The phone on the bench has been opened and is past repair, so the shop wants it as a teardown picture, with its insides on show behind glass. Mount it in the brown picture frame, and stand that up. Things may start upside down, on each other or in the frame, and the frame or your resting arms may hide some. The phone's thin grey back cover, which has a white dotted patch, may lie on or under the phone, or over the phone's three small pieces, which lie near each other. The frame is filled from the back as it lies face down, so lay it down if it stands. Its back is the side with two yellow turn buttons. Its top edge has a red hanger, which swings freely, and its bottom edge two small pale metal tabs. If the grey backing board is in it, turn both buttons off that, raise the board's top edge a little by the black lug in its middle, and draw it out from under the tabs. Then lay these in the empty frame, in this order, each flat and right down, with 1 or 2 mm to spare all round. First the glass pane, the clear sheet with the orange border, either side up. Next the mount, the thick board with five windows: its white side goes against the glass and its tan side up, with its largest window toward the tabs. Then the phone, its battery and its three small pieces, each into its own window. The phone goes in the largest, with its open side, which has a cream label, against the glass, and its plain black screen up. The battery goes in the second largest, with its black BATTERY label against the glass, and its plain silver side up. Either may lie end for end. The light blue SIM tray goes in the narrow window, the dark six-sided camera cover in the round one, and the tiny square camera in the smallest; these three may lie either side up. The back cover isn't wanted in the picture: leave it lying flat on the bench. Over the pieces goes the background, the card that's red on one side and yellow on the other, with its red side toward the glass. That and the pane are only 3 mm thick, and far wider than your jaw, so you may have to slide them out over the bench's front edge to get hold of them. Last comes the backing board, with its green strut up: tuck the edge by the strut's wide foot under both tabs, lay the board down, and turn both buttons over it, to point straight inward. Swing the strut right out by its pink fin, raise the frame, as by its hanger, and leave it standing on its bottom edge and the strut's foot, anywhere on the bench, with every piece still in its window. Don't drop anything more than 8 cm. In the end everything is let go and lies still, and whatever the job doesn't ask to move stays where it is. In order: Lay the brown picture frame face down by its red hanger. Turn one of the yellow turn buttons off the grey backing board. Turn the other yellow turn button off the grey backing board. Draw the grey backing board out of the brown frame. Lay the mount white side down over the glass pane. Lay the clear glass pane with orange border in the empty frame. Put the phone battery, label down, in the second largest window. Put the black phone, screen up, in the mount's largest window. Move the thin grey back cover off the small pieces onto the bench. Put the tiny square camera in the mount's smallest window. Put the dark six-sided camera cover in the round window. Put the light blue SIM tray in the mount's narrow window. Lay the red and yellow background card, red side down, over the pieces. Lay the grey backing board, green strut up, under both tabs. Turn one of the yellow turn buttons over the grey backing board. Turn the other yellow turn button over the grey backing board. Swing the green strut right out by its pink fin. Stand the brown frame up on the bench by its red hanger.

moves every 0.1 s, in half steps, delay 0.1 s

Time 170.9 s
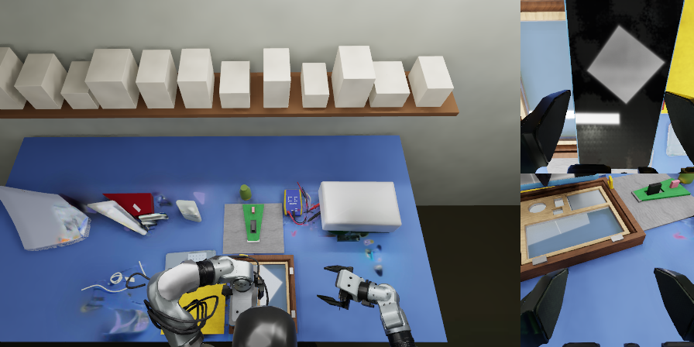C563 R543756290419551528533500594074e585722232 L494758281496598480400496500078e456690279

L614498529504494494490
L583514522504494494490
L543536515502496496490
L523548510
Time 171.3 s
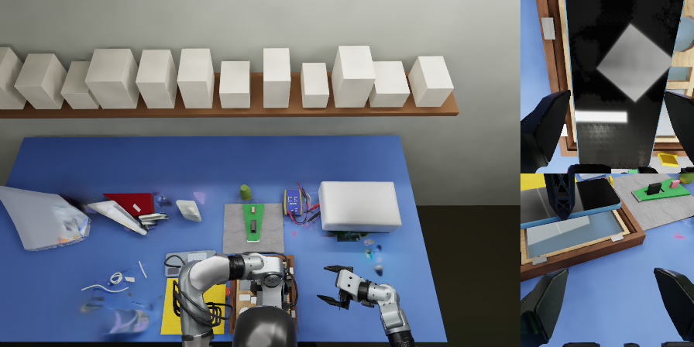C563 R543756290419551528533500594074e585722232 L509762284498598480400497498078e468695284

L509532511
L505512510e500516502
L505496508e498506502
L508494507
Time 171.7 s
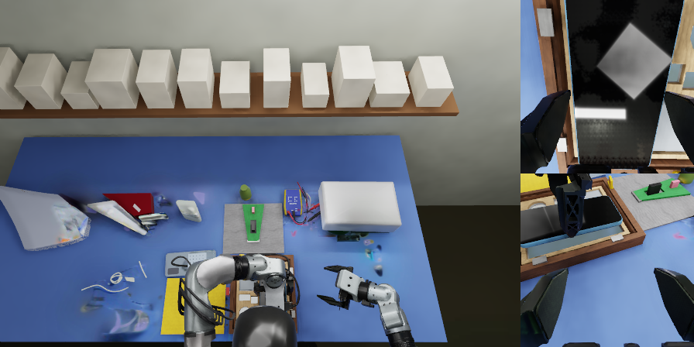C563 R543756290419551528533500594074e585722232 L510767284498598480400497498078e469699285

L508490507
L506492506
L506492504
L506492504
L506492504
L506492504
L508492505
L508492505
L506492504
L506492504
L508492505
L508492505
L508492505
L508492505
L506500502
